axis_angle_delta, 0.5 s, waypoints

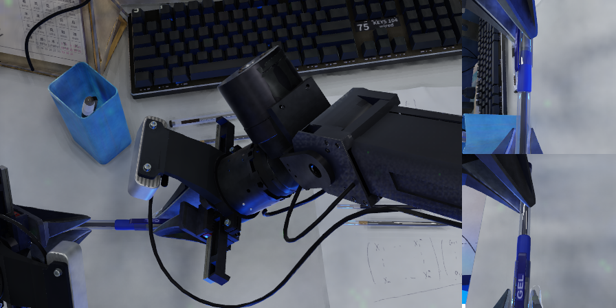R 292 101 98, -5 76 -64, 99 -3 -12, 14. L 289 190 98, 59 -65 -47, -61 2 -79, 9. Camera -5 0 715, 52 5 -85, 1 -100 -6

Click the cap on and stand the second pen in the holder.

right position: -0.4 1.6 1.6; rotation: 0.41 0.87 0.27 11.9; gripper: 0.0
left position: -1.5 -1.9 0.6; rotation: -0.53 0.07 -0.85 7.0; gripper: 0.0
